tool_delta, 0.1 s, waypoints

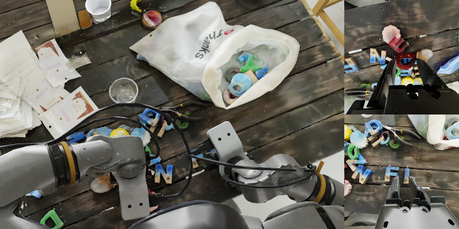R 94 655 126, -27 85 45, 89 4 45, 20. L -88 641 66, -9 99 -14, -98 -11 -19, 41. Camera 701, 0 95 32, 100 0 0

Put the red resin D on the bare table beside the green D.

R498481501512498481503 L513527508504501489459
